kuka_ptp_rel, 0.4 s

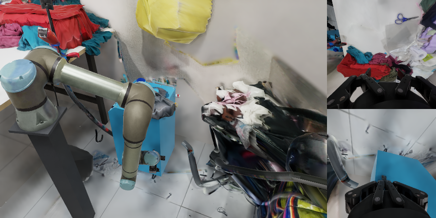R joints 2 22 78 -189 -51 -90, 323 -678 -585, 63 5 -78, -6 100 1, 0. L joints 72 -126 111 -103 -83 -14, 374 323 426, 48 -2 -88, 3 100 -1, 87. Camera -635 -864 652, 75 11 -65, 13 -99 -1

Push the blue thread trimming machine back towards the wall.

R: PTP_REL {A1 0.29, A2 -0.57, A3 0.11, A4 0.37, A5 -0.15, A6 -0.19}
R: GRIP(0.0)
L: GRIP(87.4)
